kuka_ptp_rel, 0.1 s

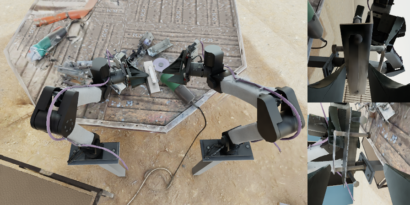R joints 21 78 41 18 -48 60, 272 -39 216, 32 92 -22, 18 -29 -94, 87. L joints -15 85 31 45 56 -83, 272 60 203, 31 -95 -9, 3 -8 100, 34. Camera -198 24 862, 46 0 -89, -3 -100 -2

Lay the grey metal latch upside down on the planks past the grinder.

R: PTP_REL {A1 0.94, A2 4.44, A3 -1.50, A4 12.67, A5 -0.37, A6 7.28}
R: GRIP(87.0)
L: GRIP(0.0)
